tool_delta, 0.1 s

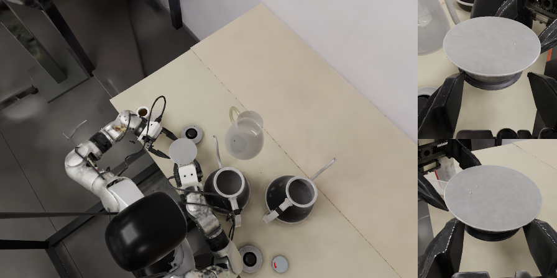R -76 884 253, -23 34 91, 97 1 24, 51. L -120 883 298, 82 38 -43, -46 -2 -89, 56. Camera 996, 0 94 35, 100 0 0

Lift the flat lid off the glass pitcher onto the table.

R472478498502501499499 L474521507499500501499
